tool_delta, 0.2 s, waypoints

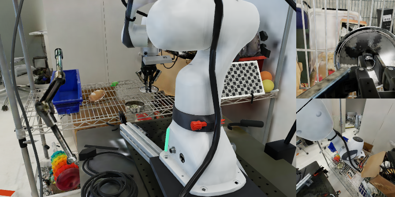R -1 386 1133, -3 100 2, -93 -2 -37, 18. Camera 467, 0 37 93, 100 1 0

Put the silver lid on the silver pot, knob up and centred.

R537561493501503502482
